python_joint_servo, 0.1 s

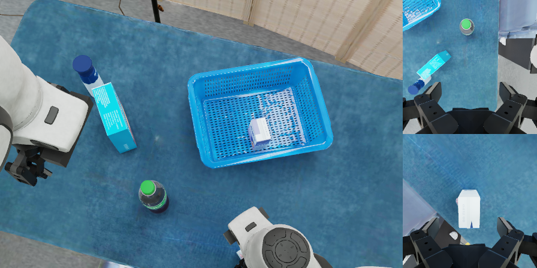R joints 10 12 1 -168 -39 179 -46, 279 -136 154, 0 0 -100, 78 -63 0, 85. L joints 0 -40 -1 -153 1 112 45, 332 251 469, 0 2 -100, -100 1 0, 85. Camera 225 -25 1082, 30 9 -95, 30 -96 0
right.servo_j([0.177, 0.204, 0.022, -2.935, -0.674, 3.131, -0.804])
right.gripper.move(0.085)
left.servo_j([0.005, -0.704, -0.012, -2.668, 0.016, 1.961, 0.783])
left.gripper.move(0.085)

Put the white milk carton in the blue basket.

right.servo_j([0.391, 0.328, -0.202, -2.893, -0.767, 3.234, -0.712])
